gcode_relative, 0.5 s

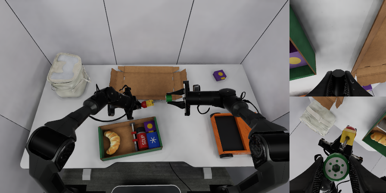R 369 -97 194, 22 90 -38, -79 -7 -61, 31. L 373 47 111, 21 -52 -83, 98 10 19, 15. Camera 10 19 856, 49 -1 -87, -1 -100 0

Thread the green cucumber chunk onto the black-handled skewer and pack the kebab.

T1 G91 G1 X5.5 Y-1.2 Z-7.9 A-16.9 B0.9 C-2.7 S26.6
T2 G91 G1 X0.0 Y0.0 Z0.0 A0.0 B0.0 C0.0 S0.0
